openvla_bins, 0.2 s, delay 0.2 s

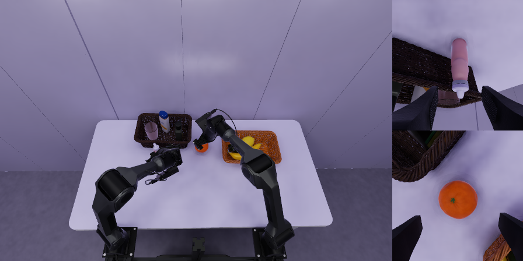R 47 52 1110, -18 38 91, 76 -53 38, 99. L -165 104 1038, -33 -3 94, -86 41 -29, 56. Camera 1057, 2 -56 -83

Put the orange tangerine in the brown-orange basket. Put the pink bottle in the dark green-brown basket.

123 136 147 128 128 128 255 120 129 147 128 128 128 143
